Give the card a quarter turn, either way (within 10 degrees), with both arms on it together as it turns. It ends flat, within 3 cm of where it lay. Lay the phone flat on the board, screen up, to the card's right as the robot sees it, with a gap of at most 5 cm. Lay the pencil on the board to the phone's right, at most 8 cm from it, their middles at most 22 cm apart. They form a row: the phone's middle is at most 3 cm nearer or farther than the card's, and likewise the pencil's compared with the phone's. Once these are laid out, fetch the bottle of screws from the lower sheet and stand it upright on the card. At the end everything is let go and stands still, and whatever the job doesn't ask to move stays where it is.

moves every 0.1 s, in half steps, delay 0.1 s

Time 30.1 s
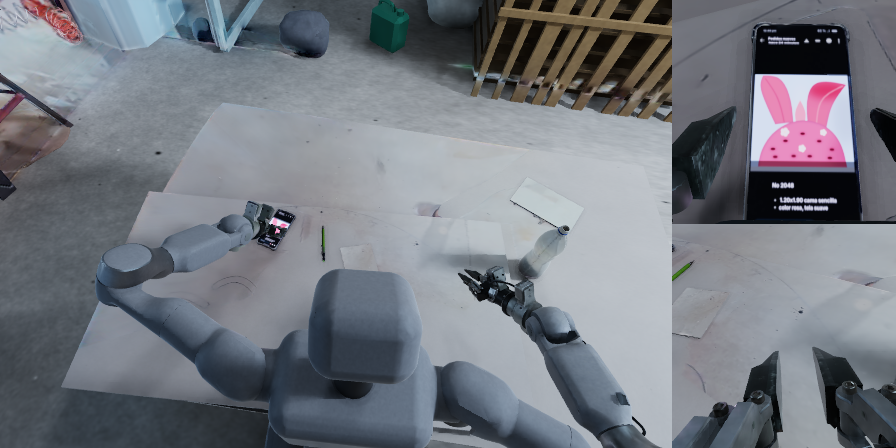C557 R601767378454552572584498555024e641699238 L452805447530577556588500453086e387697339

L500538498
L502536496
L502522498500500500476
L502508498500500500476
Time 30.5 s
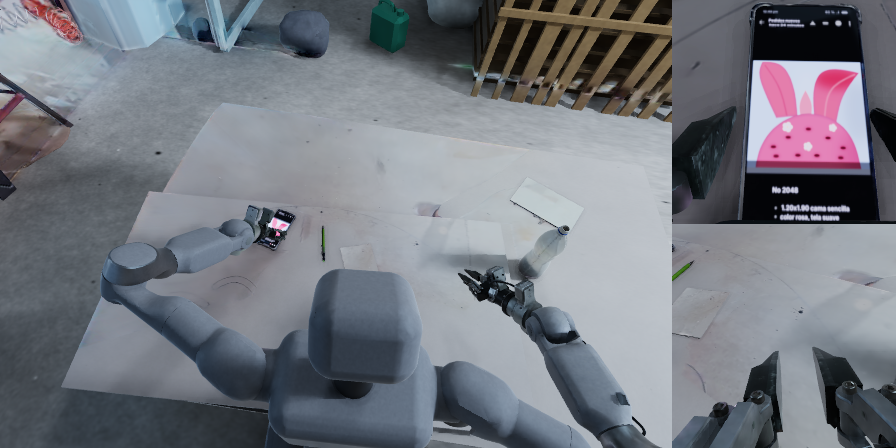C557 R601767378454552572584498555024e641699238 L452810447530577556589500453084e387699341

L500502500500500500481
L500502500500500500485
L500502500500500502485
L500502500500500502485
L502480498
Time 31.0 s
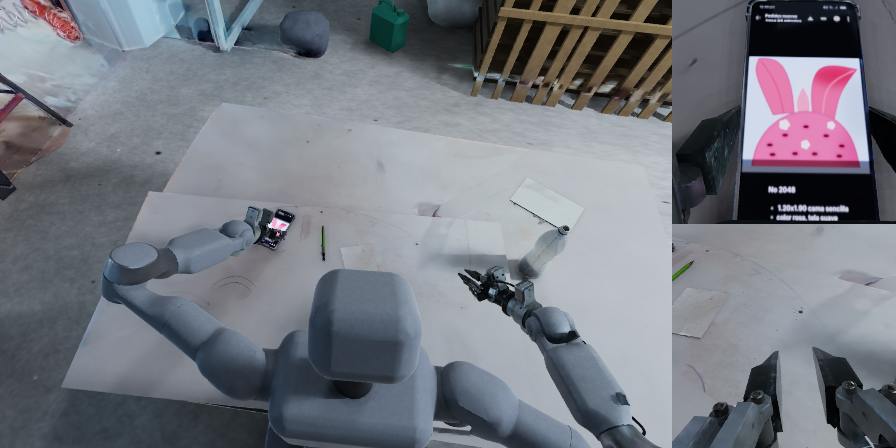C557 R601767378454552572584498555024e641699238 L452811447530577557589500454078e387699341

L502458498
L502444502
L505440507e485498474
L505462505e488504483
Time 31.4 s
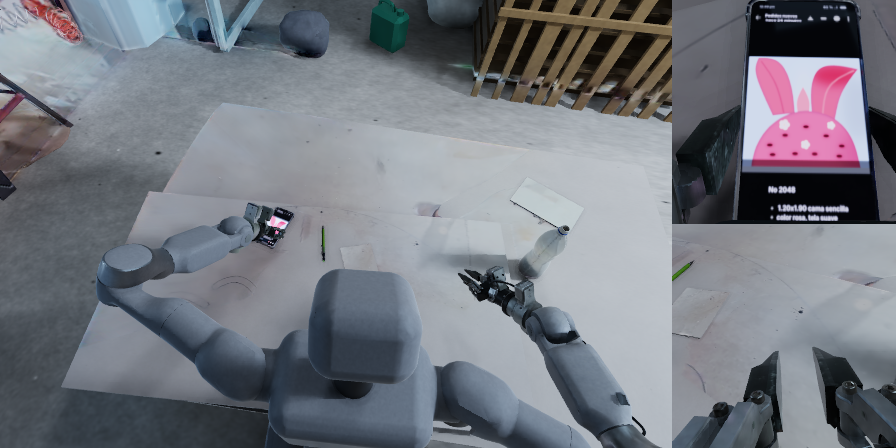C557 R601767378454552572584498555024e641699238 L451804446529578555589500454078e386697338

L507480507
L504496502
L502496502
L502496502
L502496502
L502496502
L502496502
hold
L525498493
L548498484
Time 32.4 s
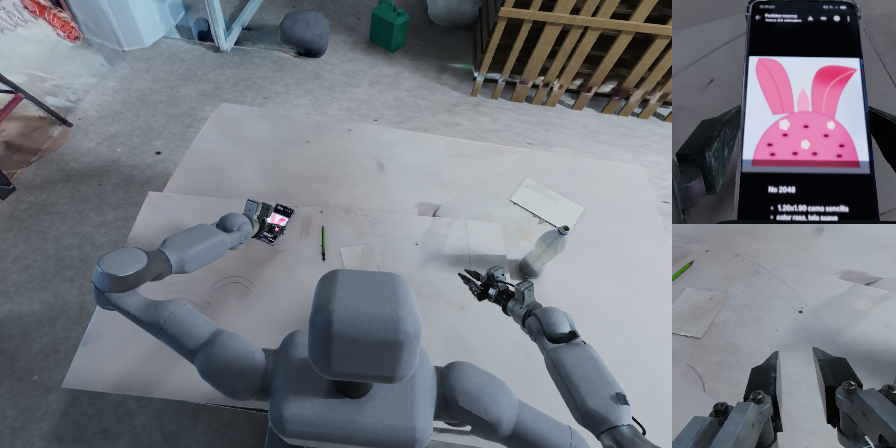C557 R601767378454552572584498555024e641699238 L452801447528577557589501455078e386698338

L571500473498500498490
L577502471
L577500473e513518523
L548500480e505518511
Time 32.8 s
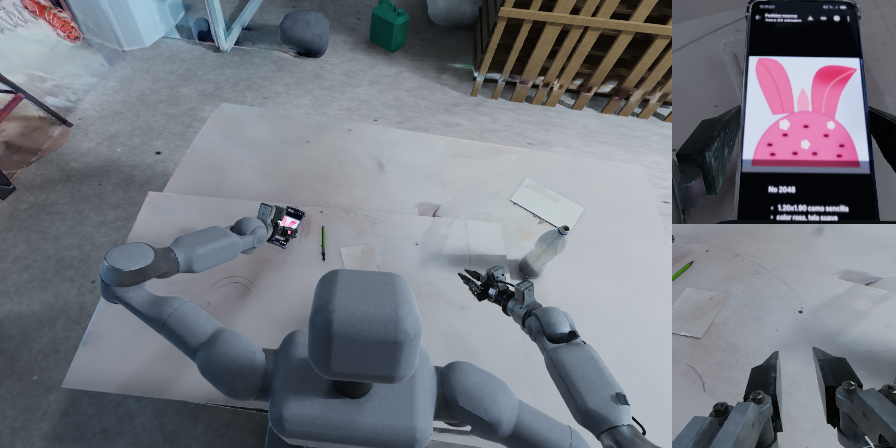C557 R601767378454552572584498555024e641699238 L466801442528577557589500455078e388698341

L548502480500500498490
L558504479
L581502470500500500490
L552500478
